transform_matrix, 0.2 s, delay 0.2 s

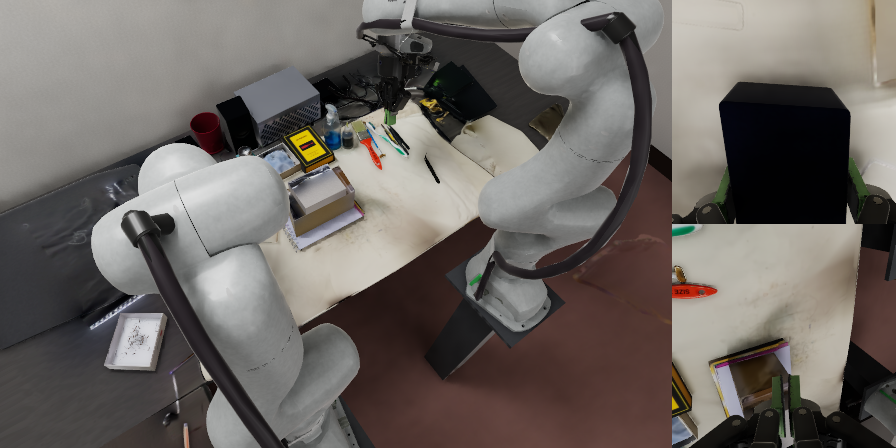R 438 -273 237, -37 24 -90, -91 7 40, 6. L 432 239 17, -1 0 -100, 98 -18 -1, 79. Camera -152 310 1056, 43 -30 -85, -57 -82 0
right matrix: -0.161 -0.913 -0.375 0.438 -0.968 0.073 0.239 -0.273 -0.191 0.401 -0.896 0.237; gripper: 0.006
left matrix: 0.176 0.984 -0.009 0.432 0.984 -0.176 -0.003 0.239 -0.004 -0.008 -1.000 0.017; gripper: 0.079

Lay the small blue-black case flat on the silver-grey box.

right matrix: -0.161 -0.913 -0.375 0.438 -0.969 0.073 0.238 -0.273 -0.190 0.401 -0.896 0.237
left matrix: 0.170 0.985 -0.005 0.433 0.985 -0.170 0.000 0.239 -0.001 -0.005 -1.000 0.020; gripper: 0.059
